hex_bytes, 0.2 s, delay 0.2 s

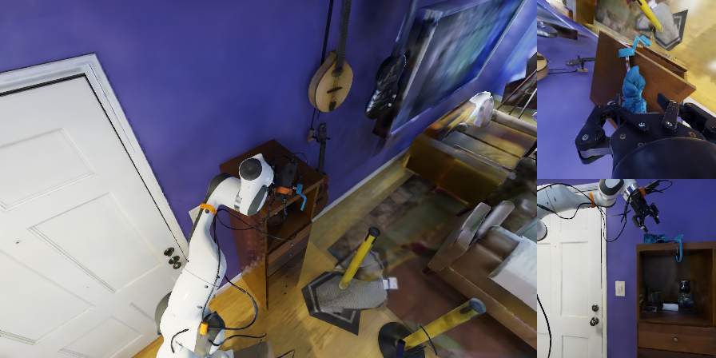R 22 763 694, 22 80 55, -31 59 -74, 80. Camera 856, 0 72 69, 100 0 0

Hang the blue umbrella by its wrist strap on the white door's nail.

8057FE7FF800800800127
